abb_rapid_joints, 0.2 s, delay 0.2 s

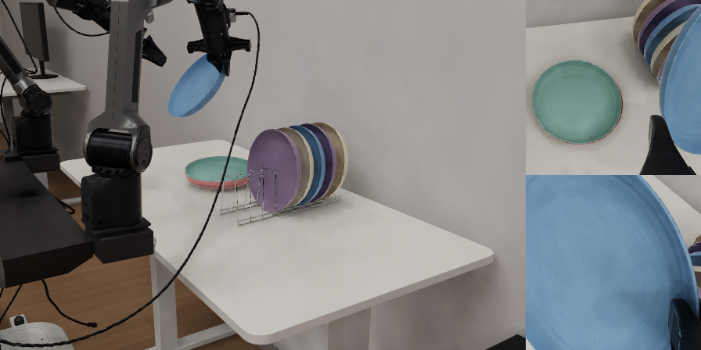R joints 40 102 -93 1 46 -8, 376 12 339, 43 40 -81, 72 -69 4, 4. L joints 1 61 -45 -45 40 42, 301 218 350, 64 -44 -63, -36 -90 26, 33. Camera -292 -1201 498, 51 81 -29, 84 -54 0
T_ROB_R: MoveAbsJ [39.8,102.4,-92.7,0.6,46.1,-8.2], vmax, fine, tool0;
T_ROB_R: g_MoveTo 4.4;
T_ROB_L: MoveAbsJ [1.5,61.0,-44.6,-44.5,39.7,41.6], vmax, fine, tool0;
T_ROB_L: g_MoveTo 32.6;

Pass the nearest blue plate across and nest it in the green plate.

T_ROB_R: MoveAbsJ [40.0,102.3,-93.3,1.0,46.3,-7.8], vmax, fine, tool0;
T_ROB_R: g_MoveTo 0.0;
T_ROB_L: MoveAbsJ [1.4,61.1,-44.8,-45.4,39.5,42.4], vmax, fine, tool0;
T_ROB_L: g_MoveTo 32.1;
